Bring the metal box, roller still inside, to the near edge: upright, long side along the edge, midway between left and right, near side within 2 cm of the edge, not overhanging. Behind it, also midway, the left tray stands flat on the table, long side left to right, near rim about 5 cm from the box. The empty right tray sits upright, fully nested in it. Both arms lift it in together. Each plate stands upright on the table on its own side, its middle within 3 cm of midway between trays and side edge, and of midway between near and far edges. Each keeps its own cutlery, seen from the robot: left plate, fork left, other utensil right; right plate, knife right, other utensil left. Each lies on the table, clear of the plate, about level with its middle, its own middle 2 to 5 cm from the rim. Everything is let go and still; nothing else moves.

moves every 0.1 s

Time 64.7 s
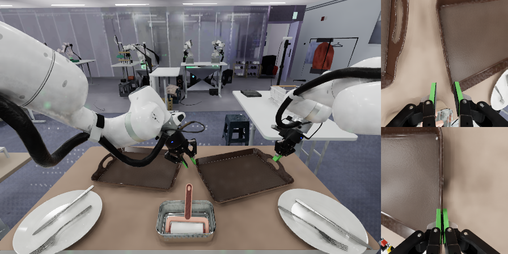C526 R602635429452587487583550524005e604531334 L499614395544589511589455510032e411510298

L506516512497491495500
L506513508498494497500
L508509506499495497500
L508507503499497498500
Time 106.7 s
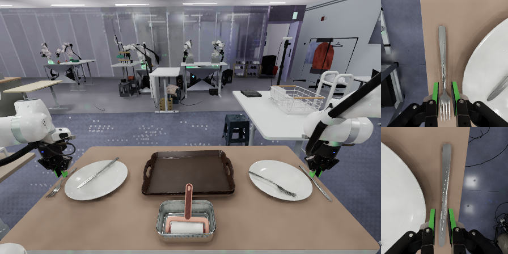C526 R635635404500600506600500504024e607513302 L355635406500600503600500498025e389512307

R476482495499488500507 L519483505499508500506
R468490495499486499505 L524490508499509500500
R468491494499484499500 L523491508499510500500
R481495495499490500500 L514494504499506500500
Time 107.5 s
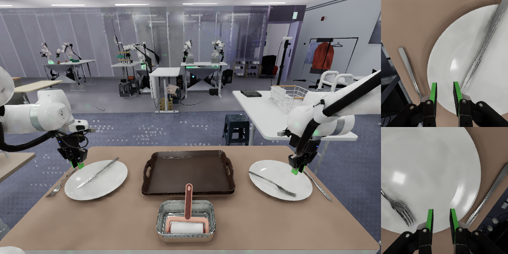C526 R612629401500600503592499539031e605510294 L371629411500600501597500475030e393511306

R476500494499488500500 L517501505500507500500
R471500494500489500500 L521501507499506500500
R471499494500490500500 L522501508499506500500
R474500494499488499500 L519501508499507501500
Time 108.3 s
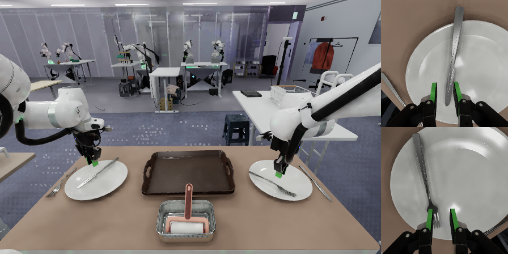C526 R592629396500600501576500565030e603510292 L386629416500600500591500458030e395512309

R485500497500495500500 L511501504500504500500
R490500498500496500500 L507501503
R494500498500497500500 L504500502500502500500
R494500498500497500500 L505501502
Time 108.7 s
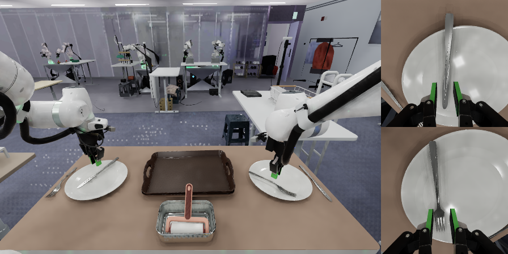C526 R588629396500600500572500569030e602510292 L389629417500600500589500454030e395513309

R493500498500497500500 L506501502500502500500
R493499498500497500500 L505501503
R493499498499497500500 L505501503500502501500
R495499498 L503501502
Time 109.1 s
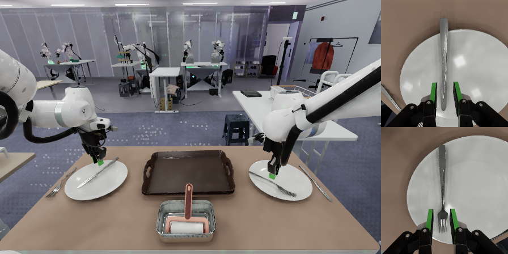C526 R585629395500600500570500572030e602510292 L391629417500600500588500452030e396513310

R497500500 L502501501
hold
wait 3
R500504501 L499505501499500500495
R501507502501499500500 L499509501499500500495
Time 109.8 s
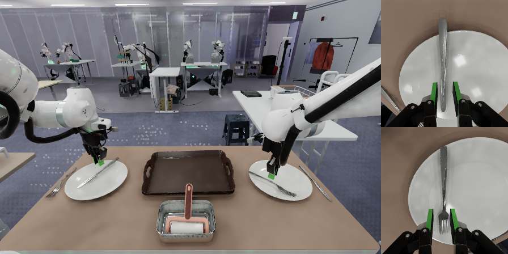C526 R584630395500600499569500572030e601510293 L392630418500600500587500452027e396513311

R501514503501498500500 L499517501
R501519503500498500500 L499521501
R501519502 L499521500
R501517502 L499518501501501500500
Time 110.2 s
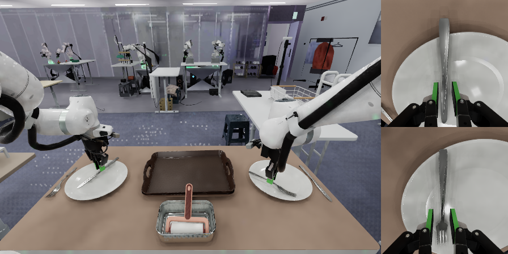C526 R585637396500600499568500573030e600511297 L391638418500600499587500451025e395515315

R501511501 L499511501
R500510500 L500510500
R500506500 L500506500
R500503500 L500504500
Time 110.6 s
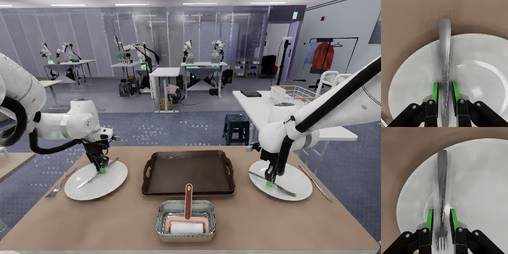C526 R585640396500600499568500573030e599512299 L391642418500600500587500451025e394516316

R500501500500499500470 L500501500500500500475
R500500500500499500470 L500500500500500500475
R500500500500499500473 L500500500500500500478
R500500500500500500484 L500500500500500500486
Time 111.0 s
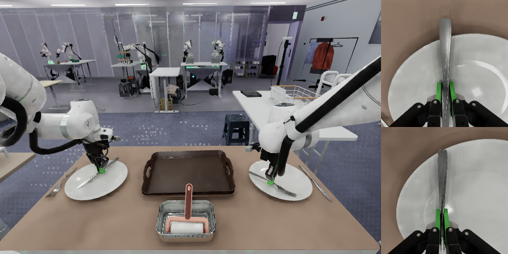C526 R585641396500600499567500574007e599512299 L391642418500600500587500451014e394516316

R500496500500500500493 L500496500500500500486
R500493500500500500494 L500492500500500500486
R500485499500500500494 L500485499
R500480498 L500480498
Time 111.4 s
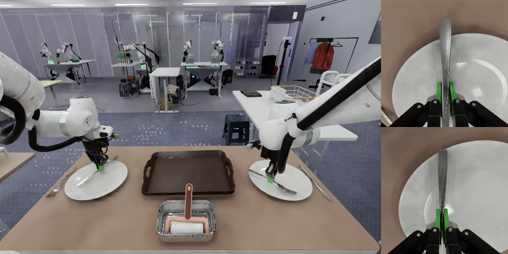C526 R585637397500600500568500574007e599511298 L391638418500600500587500451014e394515315

R500482498 L501483498
R501488499 L501488499
R501496500 L501496500
R501498499 L500498500
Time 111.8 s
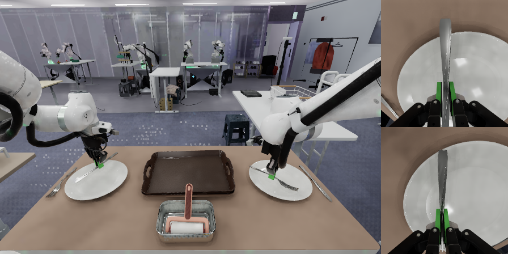C526 R585633397500600500568500574007e600511295 L391634418500600500587500451014e395514313

hold
hold
hold
hold
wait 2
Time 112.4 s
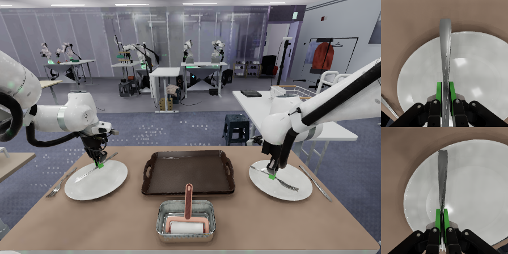C526 R585633396500600500568500574007e600511295 L391634418500600500587500451014e395514313

hold
R497500501500502500494 L505500498500498500490
R494501502499505501494 L509500497499497499490
R488501504498510502494 L519500493499494498490
R484502507498514502494 L525500491498491498490
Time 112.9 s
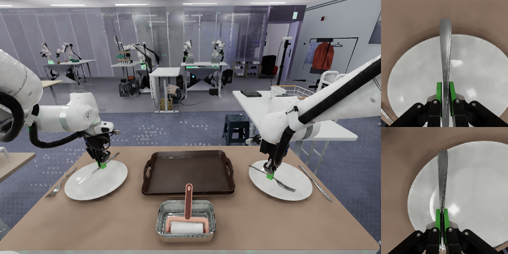C526 R582633397498600498576502565007e600511296 L396634416502600498590497457014e396514312

R481502508497516502494 L530501489498490498490
R480502506497517502494 L530501490498490498490
R480501507497517502494 L529501491498489498490
R480501507497516502494 L529501490498489498490
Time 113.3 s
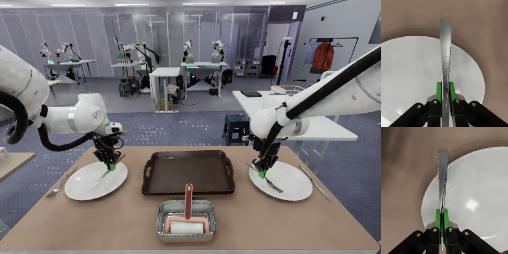C526 R574633399495600495590506544007e597512301 L409634412506600496596493472014e398513310

R480502507497516503494 L530501490498490498490
R481502508497517503494 L529501489498490498490
R480502507497517502494 L529500490498489498490
R479501507497517502494 L529500490498489497490
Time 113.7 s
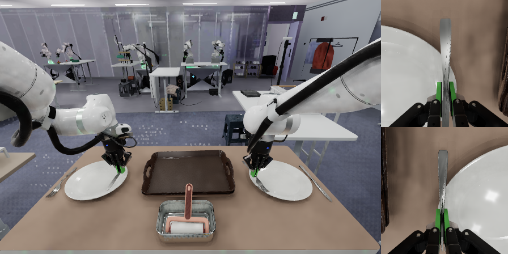C526 R566634402490599493598511519007e594514305 L421634408510599494599489488014e400512309

R480503507498515502494 L528503491498490498490
R483505506498513502494 L525505492498492498490
R488504504499508501494 L516504496499495499490
R490507503500504501494 L511507499
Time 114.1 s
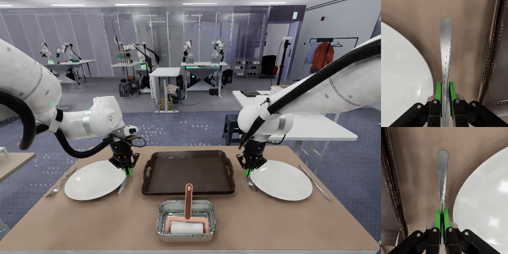C526 R560635403487599492599513503007e592515308 L430635405514599492599486498014e402512308

R492510502 L508510500500498500490
R492512502499502501494 L510512499
R494508503 L507508500
R496505503 L503506501
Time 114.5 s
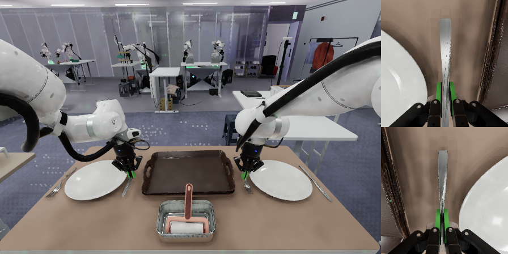C526 R558639404487599492599514501007e591516310 L433639405514599492599486499015e402513310

R497506501 L502508501
R497509501 L502510501
R497509502 L502509501
R498505501 L502505501
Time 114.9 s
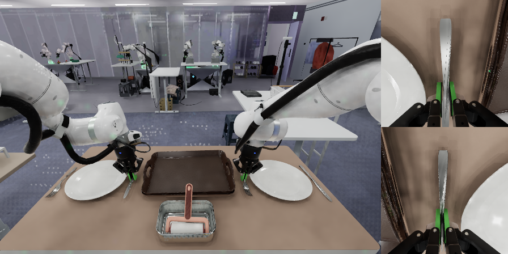C526 R557642404487599492599513501007e590517311 L434641405514599492599486499015e402514312

R498504501 L501504500
R499504501 L500505500
R499504501501500500517 L500504501500499500514
R499502501501500500517 L500503501500499500509
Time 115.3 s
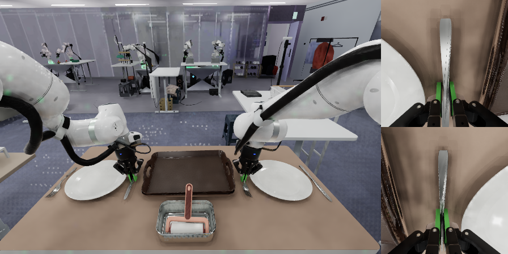C526 R557643404487599492599513501012e590517312 L434643405514599492599486499019e402514312

R499501501500500500517 L500501501500499500509
R499500500500500500507
hold
hold
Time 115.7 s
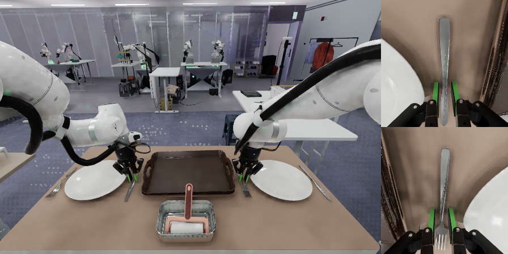C526 R557643404487599492599513501024e590517312 L434643405514599492599486500023e402514312

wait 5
R501496501 L500495501
R501491501 L499490501
R503478501 L497478501
R505469501 L495469500
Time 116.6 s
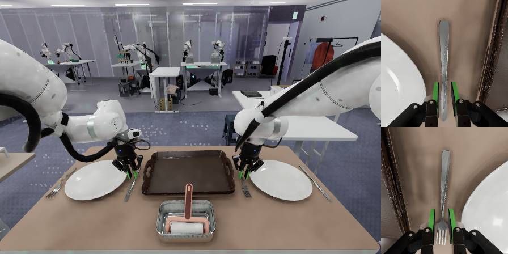C526 R557637405486599493599514501024e591516310 L433637406514599493599486500023e402513310

R507463500 L494462501
R508463499 L493462500
R509460498499500500540 L492460498500501500540
R511456498499500500540 L491457497500501500540
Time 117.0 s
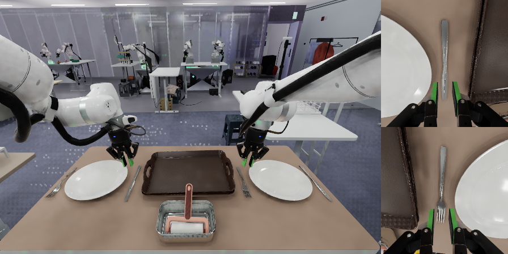C526 R560620405486599492599514501033e595513303 L430621406514599493599486500031e402510302

R512457497500500499540 L490456496499500500540
R511459496500500499540 L490458496499500500540
R507471496500500499540 L493470498499500500540
R506480498499500500531 L496480497500501500535
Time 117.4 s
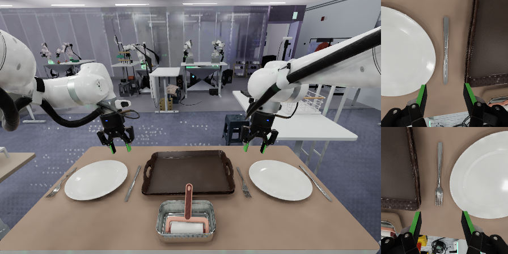C526 R563605404486599493599514500073e598511298 L427605406513599493599487500068e402509296

R504494499499500500520 L498493498500501500525
R502499500500500500510 L498498499500500500516
L499500498499500500507
hold
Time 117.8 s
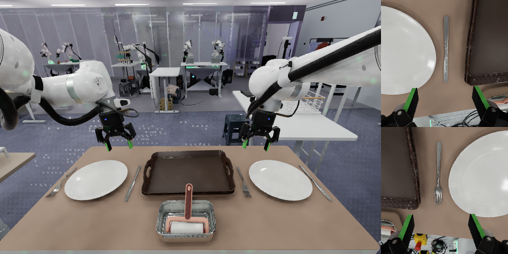C526 R564605404486599493599514500089e598511298 L426605405513599493599487500088e402509295

hold
hold
hold
hold
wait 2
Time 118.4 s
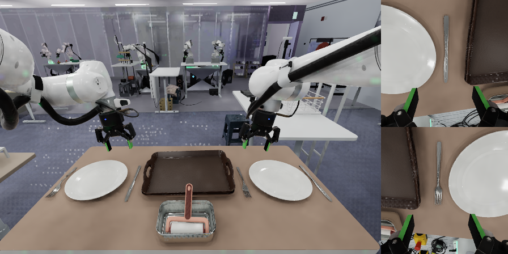C526 R564605404486599493599514500089e598511298 L426604405513599492599487500088e402509296

hold
hold
hold
hold
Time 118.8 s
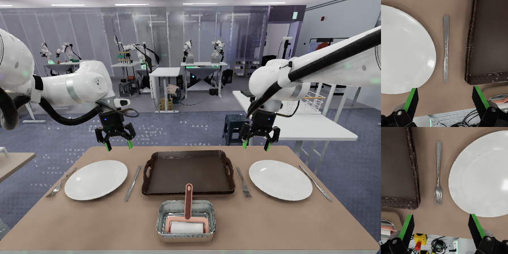C526 R564605404486599493599514500089e598511297 L426604405513599492599487500088e402509296

hold
hold
hold
